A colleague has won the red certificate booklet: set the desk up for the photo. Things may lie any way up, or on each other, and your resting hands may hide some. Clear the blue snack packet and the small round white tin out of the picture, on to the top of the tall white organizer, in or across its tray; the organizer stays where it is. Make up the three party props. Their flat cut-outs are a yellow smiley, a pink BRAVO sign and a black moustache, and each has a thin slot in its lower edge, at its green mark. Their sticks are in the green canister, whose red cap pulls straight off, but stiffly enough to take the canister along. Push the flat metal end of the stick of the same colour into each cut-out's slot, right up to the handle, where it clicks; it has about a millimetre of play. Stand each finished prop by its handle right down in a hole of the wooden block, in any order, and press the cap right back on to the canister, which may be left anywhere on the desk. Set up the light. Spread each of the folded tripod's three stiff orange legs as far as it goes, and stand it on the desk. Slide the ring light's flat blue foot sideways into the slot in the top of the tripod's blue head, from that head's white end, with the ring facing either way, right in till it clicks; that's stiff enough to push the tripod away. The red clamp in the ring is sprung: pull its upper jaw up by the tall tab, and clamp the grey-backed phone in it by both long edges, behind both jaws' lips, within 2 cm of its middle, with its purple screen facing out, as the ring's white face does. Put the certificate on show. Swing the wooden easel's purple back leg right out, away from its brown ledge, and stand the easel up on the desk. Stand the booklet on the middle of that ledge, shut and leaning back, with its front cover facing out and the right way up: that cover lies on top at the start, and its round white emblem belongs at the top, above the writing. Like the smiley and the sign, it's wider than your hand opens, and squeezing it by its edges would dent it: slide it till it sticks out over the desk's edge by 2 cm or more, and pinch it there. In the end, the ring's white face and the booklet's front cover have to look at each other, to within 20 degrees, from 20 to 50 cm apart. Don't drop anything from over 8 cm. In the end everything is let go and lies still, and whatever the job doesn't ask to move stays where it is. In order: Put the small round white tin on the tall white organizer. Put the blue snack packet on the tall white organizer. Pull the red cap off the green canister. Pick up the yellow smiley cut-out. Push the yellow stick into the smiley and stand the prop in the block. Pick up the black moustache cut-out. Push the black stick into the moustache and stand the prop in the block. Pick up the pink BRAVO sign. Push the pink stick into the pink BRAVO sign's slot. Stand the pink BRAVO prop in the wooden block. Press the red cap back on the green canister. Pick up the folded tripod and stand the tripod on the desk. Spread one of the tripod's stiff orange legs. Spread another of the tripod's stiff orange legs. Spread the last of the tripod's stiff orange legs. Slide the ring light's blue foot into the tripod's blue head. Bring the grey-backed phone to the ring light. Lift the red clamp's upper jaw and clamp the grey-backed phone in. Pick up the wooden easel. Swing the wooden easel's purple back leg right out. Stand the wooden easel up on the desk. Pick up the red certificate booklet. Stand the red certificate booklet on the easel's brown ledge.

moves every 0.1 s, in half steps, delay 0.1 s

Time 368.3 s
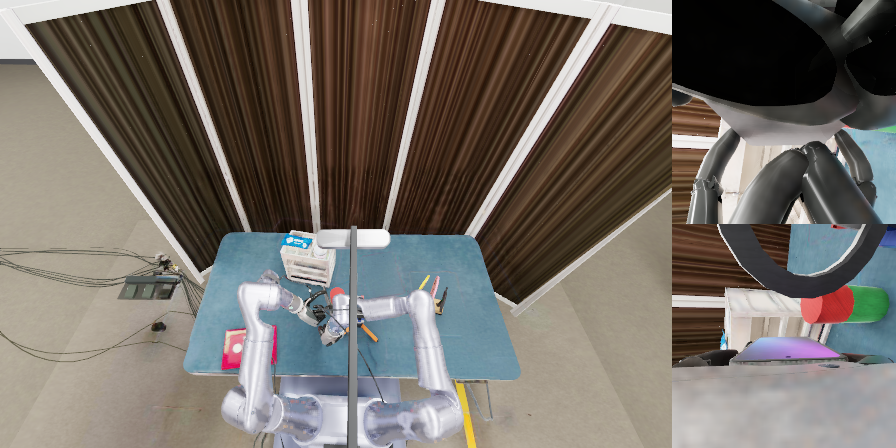C552 R495764347502538592509592462077e555676322 L488771364549526583510593465076e455669323

hold
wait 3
L500500500500502500524
L500500500500500500524
L501500499500500500516
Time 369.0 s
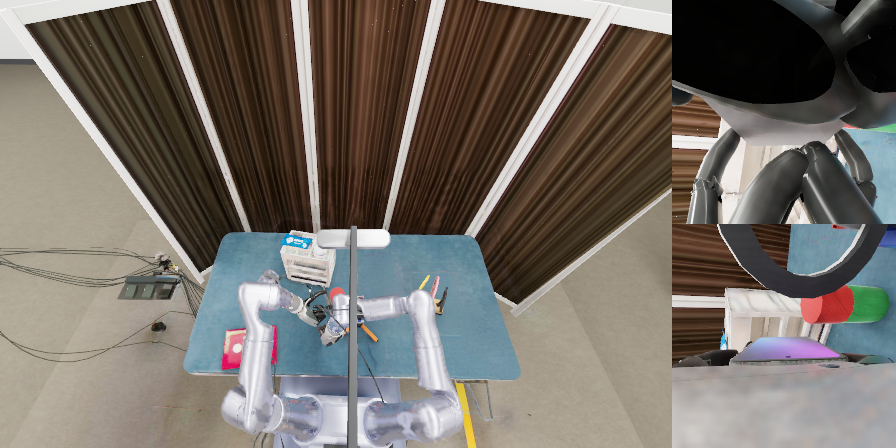C552 R495764347502538592509592462077e555676322 L488771364550526583510593465081e455669323

L500502500499500499505
hold
hold
hold
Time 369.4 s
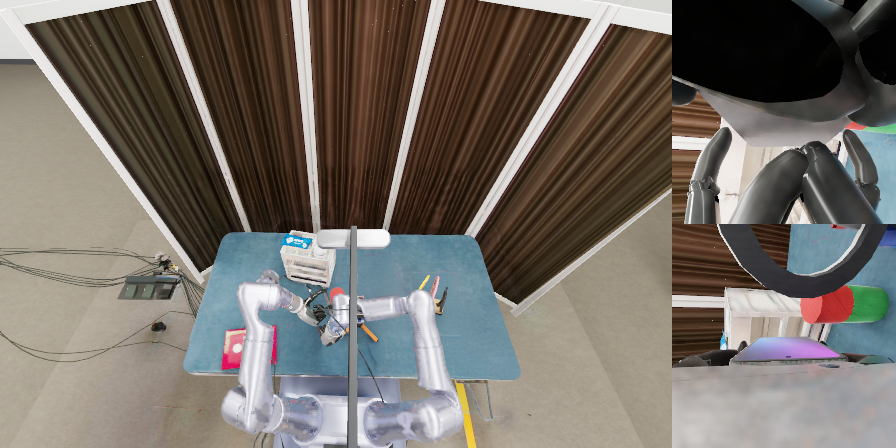C552 R495764347502538592509592462077e555676322 L489771364550526582510593464088e454669323

L483494474
L469484451
L474486466
L477480490497488497500
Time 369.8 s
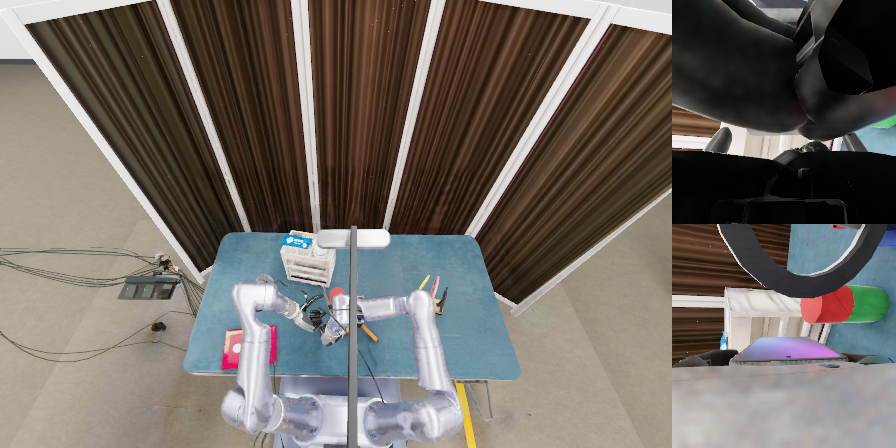C552 R495764347502538592509592462077e555676322 L485770358551527582510593464088e452666322

L473474494494482495500
R512474508500494500490 L473474503491478492495
R523448516499486499490 L478476515491478492495
R531434522499488499490 L483478519491478492500
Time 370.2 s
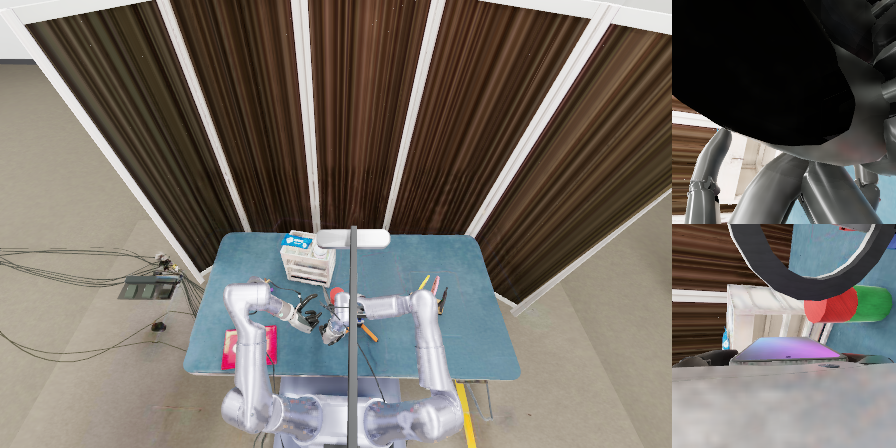C552 R497761348498538592512592462077e557675322 L481765357541530586518590460088e449663320

R522456514 L488484516495486493500
R519456515499494501490 L489484515494486495500
R523444516497486500490 L487482515490480493500
R530434524499488499490 L487478518491480492500
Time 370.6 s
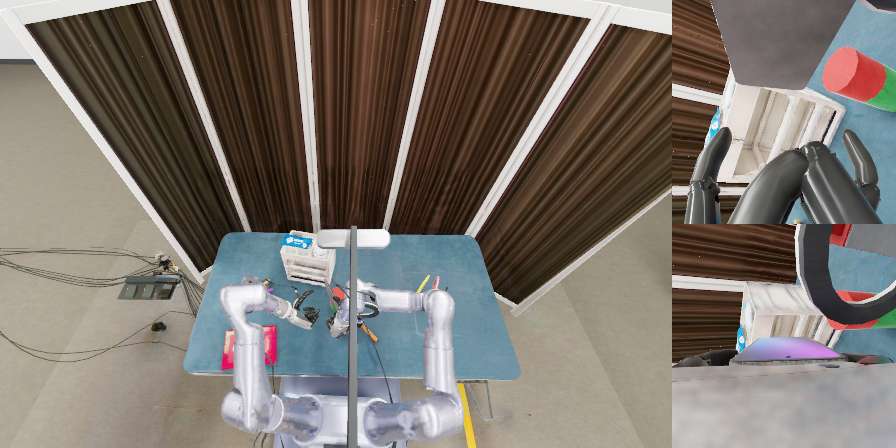C552 R501750351490539591516591462077e564671320 L478762360532534589527586457088e447662319

R521458513499494499490 L492484515494486495500
R521458513499494501490 L492486512494486495491
R523444516497488500490 L492482512491484492491
R531434522499488499490 L492480515488480492500
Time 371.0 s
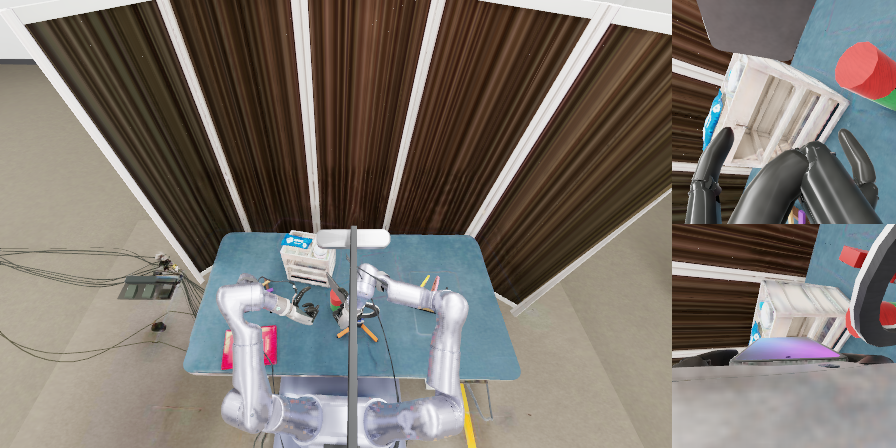C552 R506740354482540590520591463077e569667318 L477759362523539589536582455081e446661319

R519456512499492499490 L493486510493486496500
R522458514499492501490 L498484509494488495495
R525446517499484501490e518500495 L498480511488480492495
R531444522500488503490e514498496 L498480511487480491500
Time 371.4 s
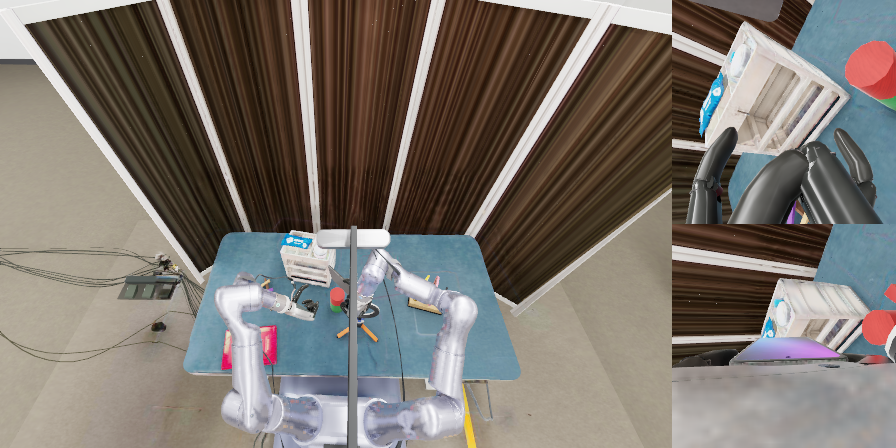C552 R511729358473541587524590464077e573665316 L475757364514545588545576454076e445660318

R532450524500482506490 L502478510484480491500
R537448528500476508490 L503476508480474490500
R540462530501476511490 L510472509479474487491
R537478528504474514490 L513474506477474487491
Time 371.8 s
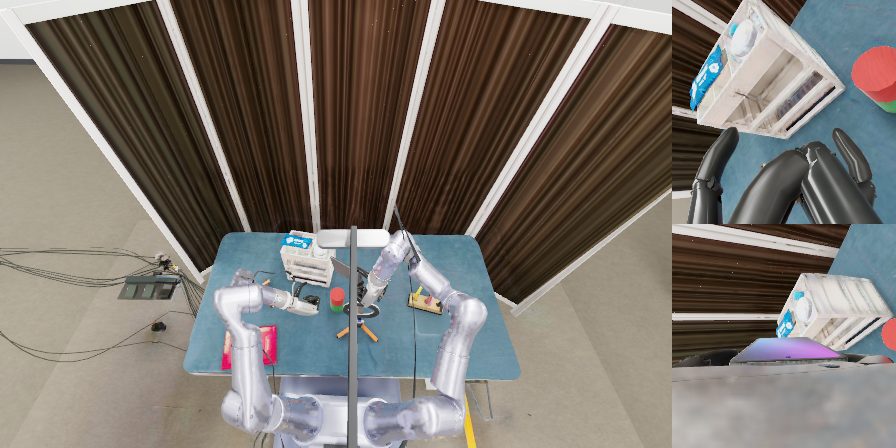C552 R518718363457539581526592470077e577665315 L476753365502557582559565453072e446658316

R537498525504474517490 L517478505477474487493
R535510524504472517490 L520478505478476488500
R534530519505474518490 L526480501475476489494
R530546514505476518490 L530480500475476489495
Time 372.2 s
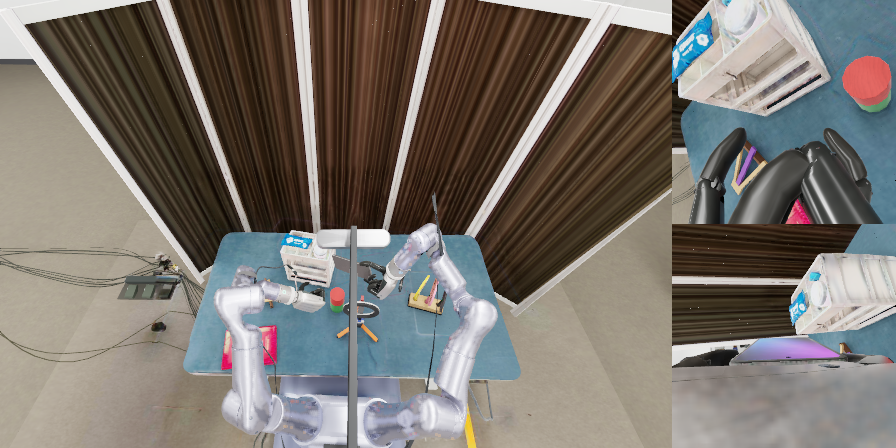C552 R525719368435530570521595478077e585671314 L479750365493573569573550454060e448656315

R524560506505478515490 L533482500478480491494
R520566502506482514490 L531486498478482491500
R517554499505486512490 L525490499484486494500
R515554498505488510490 L525492499487488494495
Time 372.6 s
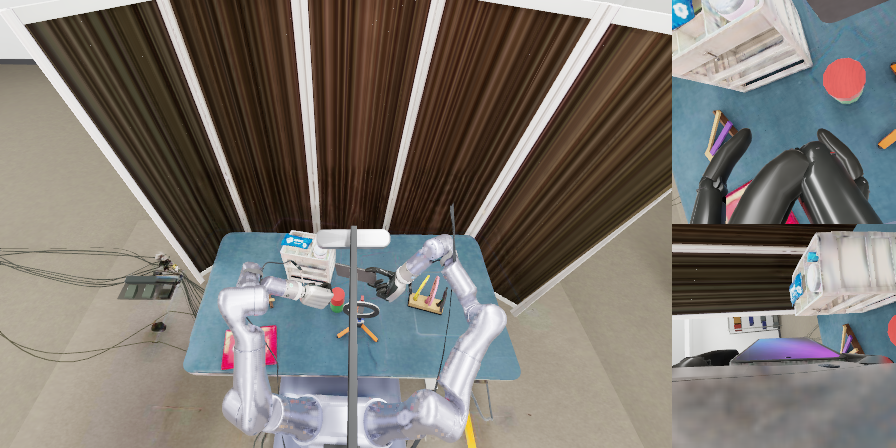C552 R530731368422520559515598486077e594681313 L485747365488584553583538459052e451654313

R511562494506486508490 L530492497484488494495
R514568494505486510490 L531494496481488494500
R508544497503494508490e518548495 L523494499490492496500
R508544497503494508490e517548493 L524496497490492496500
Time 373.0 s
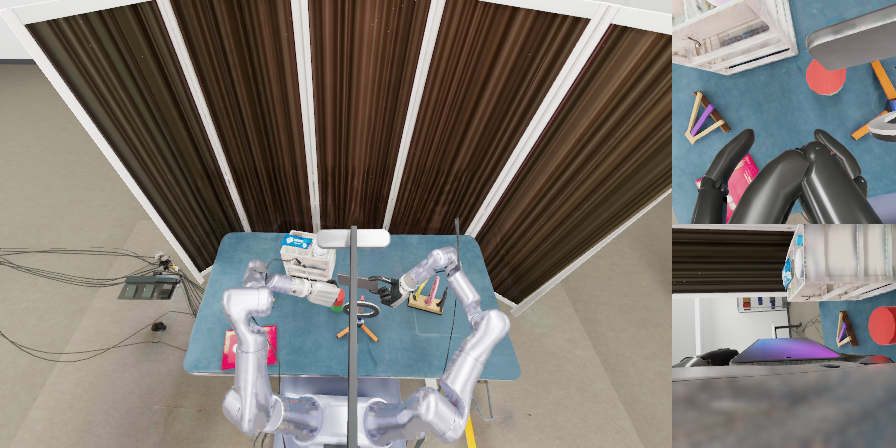C552 R533744367415514551511599491077e600690312 L490746364488590542588529463047e453654313

R508556494508486510490 L529496494483488495500
R515570495506488508490 L537496495481488494500
R510544498502494507490 L524496500490492496500
R510544498502492507490 L525498499490492496494
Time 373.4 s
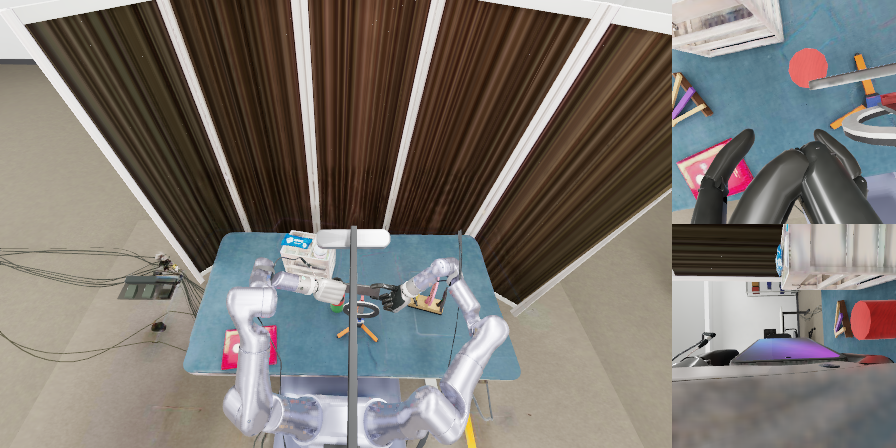C552 R535755366410507544506600496077e603700311 L495745363488595530592522467047e456653312

R510558495506488508490 L534498495483488495494
R514572494505488510490 L541496496481488494500
R508546497503492508490 L528496499490494496500
R503516500 L540498498484490494500
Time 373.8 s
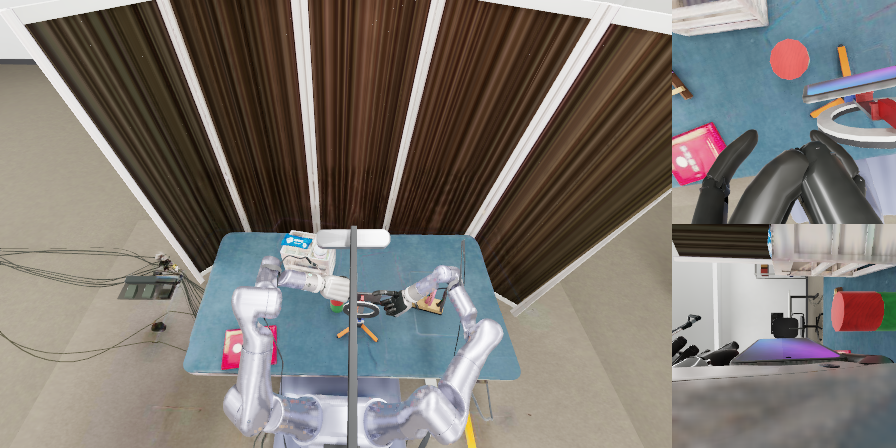C552 R538766364406501535501600500077e603708310 L501745362489598518595516472041e459654312

L556500494471482493500
R497496503 L566498495474484493500
R497496503 L558500498478488494500
R497496503 L548502497480490495500
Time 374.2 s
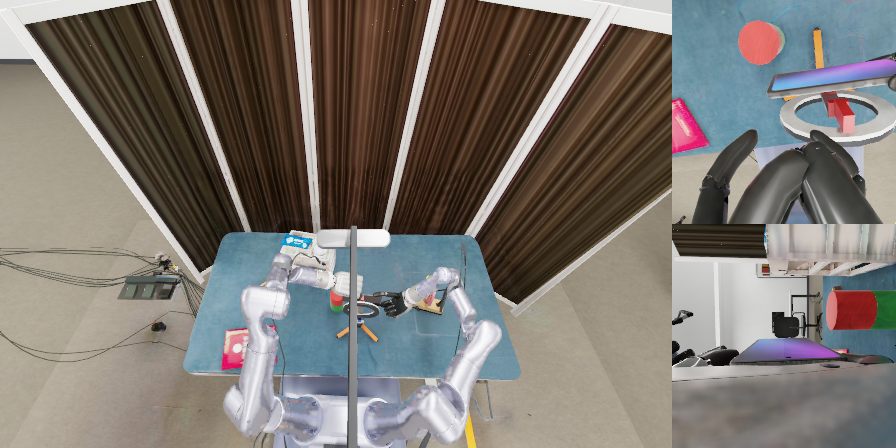C552 R538768364406500535500600500077e602709310 L511744361493600498598506482041e463656313

R497496503 L527502500491496498500
R496496502 L521500500494496497500
R496496502 L524500500490494499500
R497496500 L527500500491494498500
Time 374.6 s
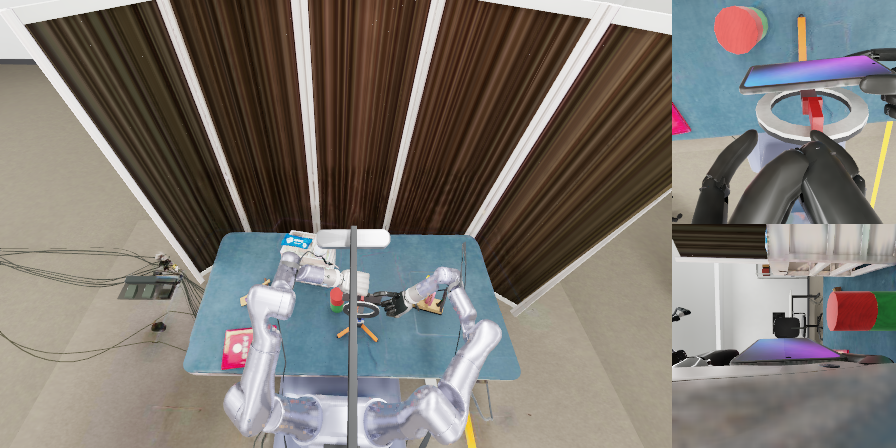C552 R538768364406500535500600500077e602709310 L517745361495599489599503486041e465658314

R497498500 L523500499494496497500
R497498500 L517500499493496499500
L516500501496498499500
L516500501496498499500
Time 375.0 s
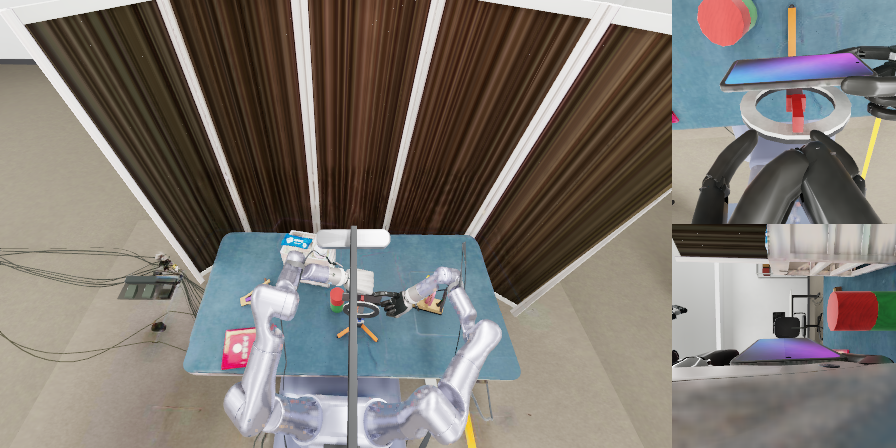C552 R538768364406500535500600500077e602709310 L521745361497599483599501489041e467659314

L515500498493496499500
L514500499
L508500500
L504498501
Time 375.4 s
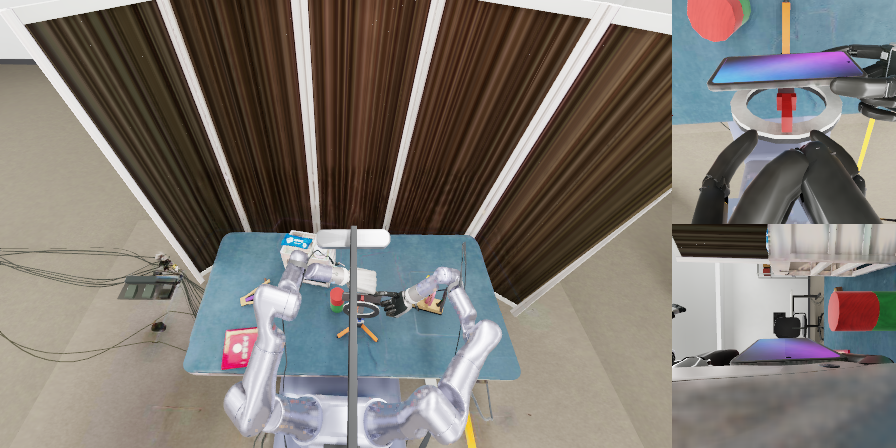C552 R538767364406500535500600500077e602709310 L523745361498598480600501491041e468660314

hold
hold
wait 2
L501516496
L501528493
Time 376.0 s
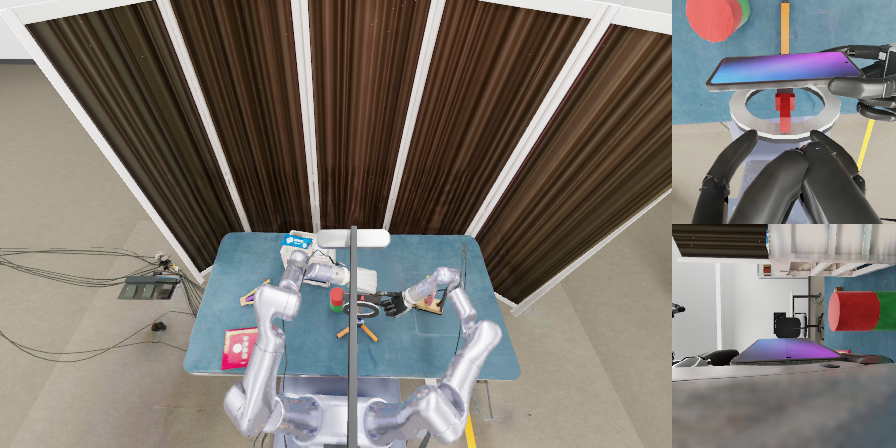C552 R538767364406500535500600500077e602709310 L524745361498598481600500491041e468660314

L498534490
L497520495
L498514496
L498514496
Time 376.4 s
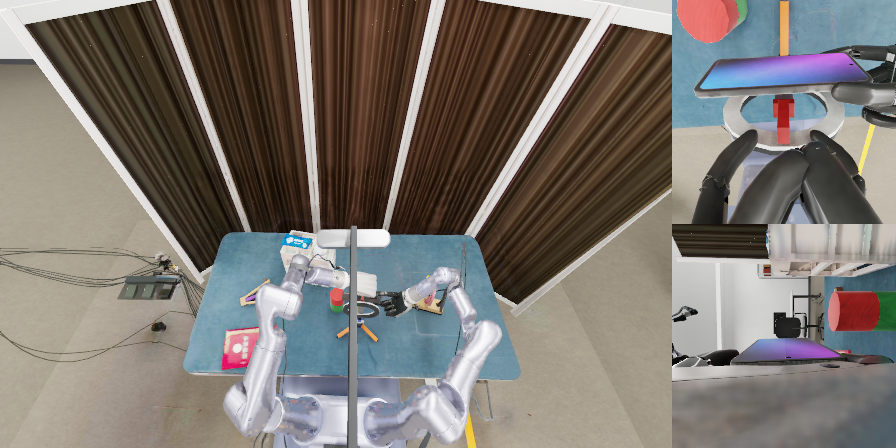C552 R538767364406500535500600500077e602709310 L524750360498598481600500491041e469662315

L497518495
L498516496
L498514496
L498516496
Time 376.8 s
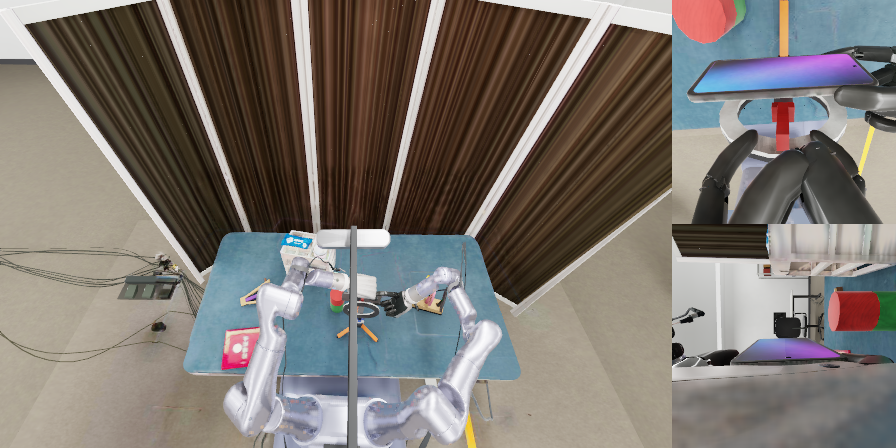C552 R538767364406500535500600500077e602709310 L524752359498598481600500491041e469663316

L497516497
L499510499499500499462
L499504499499500499462
L499500499500500500494
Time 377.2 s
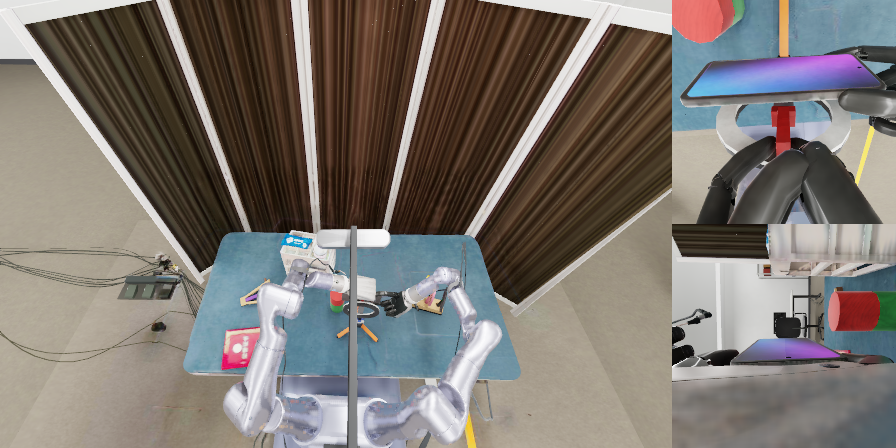C552 R538767364406500535500600500077e602709310 L524755358498598480600500491009e469664317

hold
hold
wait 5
L500486503
L500472503
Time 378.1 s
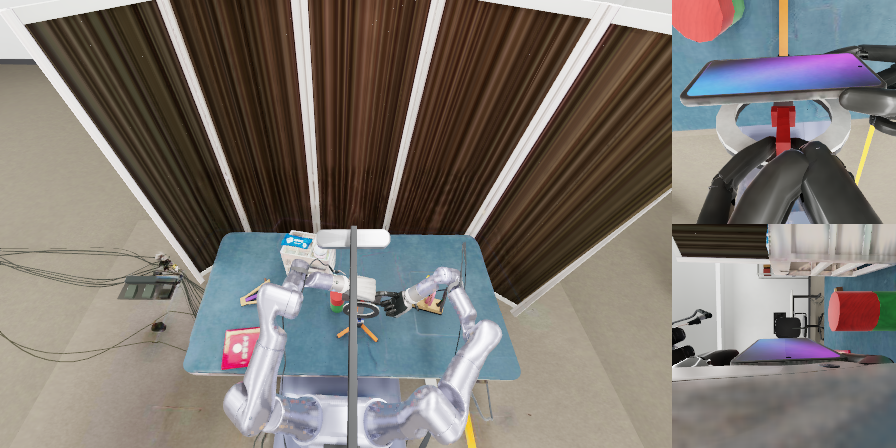C552 R538767364406500535500600500077e602709310 L524754358498598480600500491009e469663317

L500464503
L501462501
L501476501
L501492501
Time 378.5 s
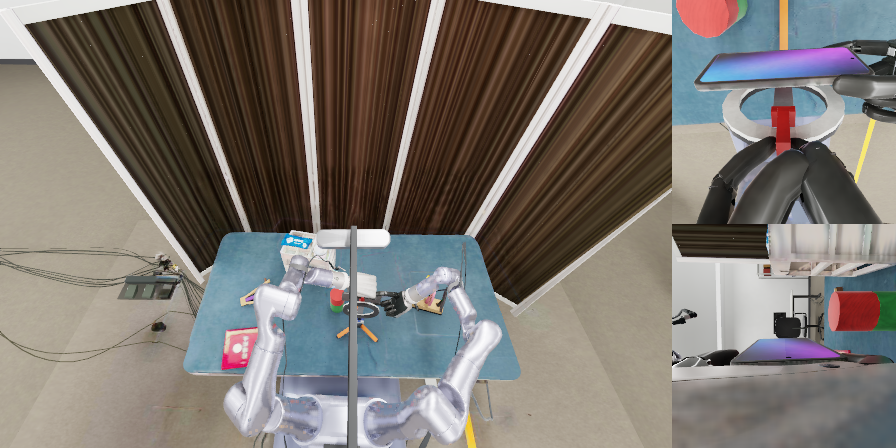C552 R538767364406500535500600500077e603709310 L524748358498598480600500491009e468660315

hold
hold
R498498487496504499490
R496498475491506498490
R497500473493504499490
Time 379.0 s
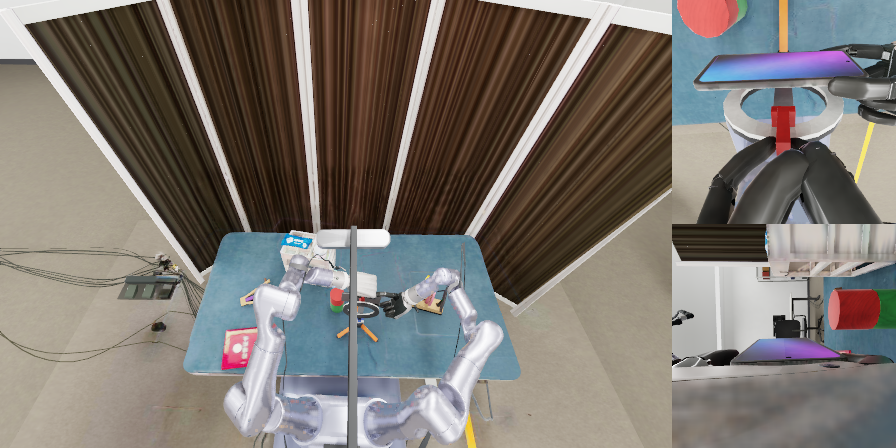C552 R537767363407501537500600497077e604709309 L524748358498598480600500491009e468660314

R500500479
R502500483499502499490
R502500486
R501500490499500499490
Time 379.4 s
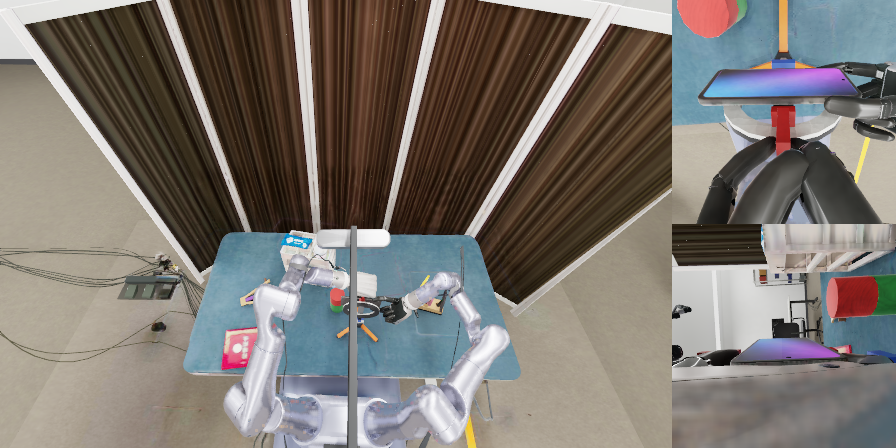C552 R537767358408502539500600495077e606709306 L524748358498598480600500491009e468660314

R501502490
R501502487
R501502487
R503500494
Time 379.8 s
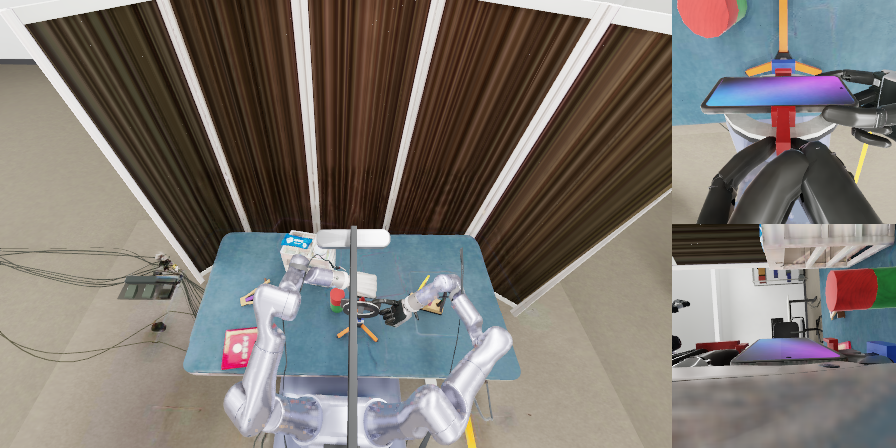C552 R536767356408503539500600494077e608709305 L524748358498598480600500490009e468660314

R501500499
R501502499
hold
R500500494
R500500492501498499490
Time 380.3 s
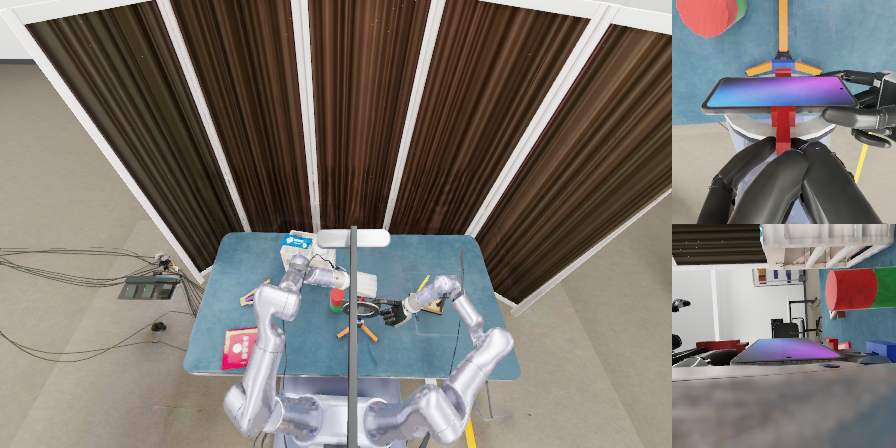C552 R536767356408503539500600494077e608708304 L524748358498598480600500490009e468660314

R500504492
R500510494
R500514494
R501518496
